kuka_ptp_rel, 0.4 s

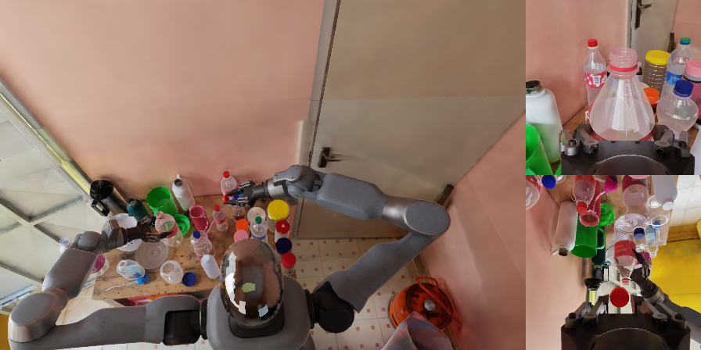R joints -100 -41 86 118 -72 19 22, 390 78 462, 17 85 -50, -98 20 1, 29. L joints 54 17 8 -96 -77 -18 54, 415 350 247, 42 -75 -51, -88 -47 -1, 78. Camera -157 -23 1407, 56 -3 -83, -9 -100 -2

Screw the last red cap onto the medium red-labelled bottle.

R: PTP_REL {A1 -0.13, A2 0.00, A3 -0.02, A4 0.00, A5 -0.10, A6 -0.08, A7 0.05}
R: GRIP(12.0)
L: PTP_REL {A1 0.70, A2 8.65, A3 -8.40, A4 -5.73, A5 1.78, A6 7.58, A7 -0.53}
L: GRIP(62.1)
